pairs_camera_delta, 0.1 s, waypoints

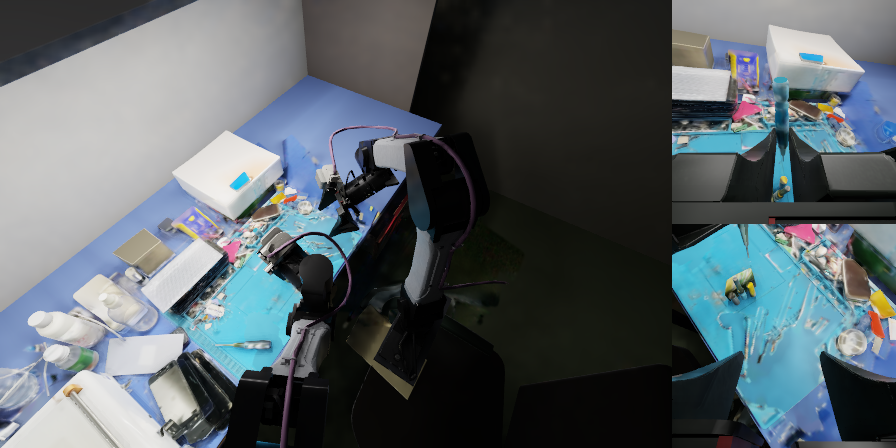R -24 -12 749, -83 50 23, -33 -79 52, 86. L -151 46 658, -72 -57 38, 67 -71 20, 13. Camera 703, 0 -55 -83

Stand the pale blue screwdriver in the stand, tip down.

R: position x=+0 y=-1 z=+0 rotation rx=-0.3 ry=-0.2 rz=+0.5 grip=+1 | L: position x=+9 y=+16 z=+8 rotation rx=+4.0 ry=-1.0 rz=-3.7 grip=-13
